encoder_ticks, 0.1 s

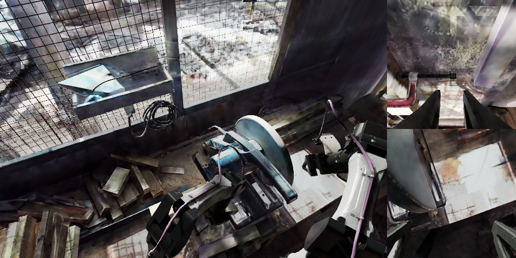R joints -40 89 102 -82 -19 -37, 281 -395 301, 47 2 -88, 2 -100 -1, 90. L joints -51 116 91 -81 -5 18, 210 -8 92, -10 27 -96, -94 -34 1, 25. Camera -90 59 908, 70 -4 -71, -9 -100 -3
1594,3055,3209,1113,1837,1622,90,1463,3368,3083,1129,1990,2251,25

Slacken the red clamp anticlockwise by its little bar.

1594,3055,3209,1113,1837,1622,90,1463,3369,3064,1149,1990,2249,24
